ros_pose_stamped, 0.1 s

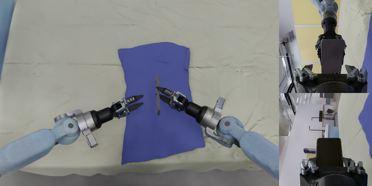R 519 -91 200, 53 85 -4, 1 -5 -100, 71. L 482 -29 212, 37 -93 0, 0 0 -100, 85. Camera 169 -9 1122, 35 -1 -94, -3 -100 0
right_pose: {position: {x: 0.5185, y: -0.0905, z: 0.1999}, orientation: {x: -0.695, y: 0.189, z: -0.203, w: 0.663}}
right_gripper: {position: 0.0709}
left_pose: {position: {x: 0.4819, y: -0.0287, z: 0.2121}, orientation: {x: -0.132, y: 0.694, z: -0.695, w: 0.135}}
left_gripper: {position: 0.0851}

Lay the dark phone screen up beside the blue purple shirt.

right_pose: {position: {x: 0.5244, y: -0.1412, z: 0.1769}, orientation: {x: -0.774, y: 0.156, z: -0.225, w: 0.571}}
right_gripper: {position: 0.0298}
left_pose: {position: {x: 0.4602, y: 0.0171, z: 0.2106}, orientation: {x: -0.133, y: 0.693, z: -0.696, w: 0.135}}
left_gripper: {position: 0.0917}
